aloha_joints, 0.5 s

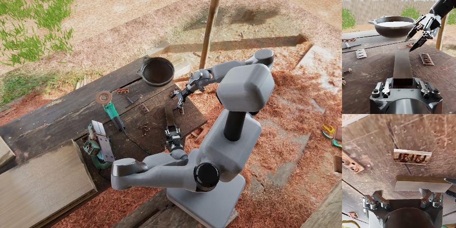R joints -135 -6 88 124 -106 33 10, 429 -177 50, 44 50 -75, -76 65 -1, 87. L joints 151 57 -67 -133 -71 -24 -56, 355 -62 12, 63 -67 -40, -73 -68 0, 46. Camera 2 469 1228, 28 -43 -86, -83 -56 1
[2.642, 0.995, -1.173, -2.323, -1.232, -0.424, -0.974, 0.53, -2.354, -0.110, 1.541, 2.162, -1.856, 0.576, 0.176, 1.00]

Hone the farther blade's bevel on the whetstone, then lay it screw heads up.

[2.642, 0.995, -1.173, -2.323, -1.232, -0.424, -0.974, 0.01, -2.334, -0.251, 1.570, 2.063, -1.827, 0.594, 0.229, 1.00]
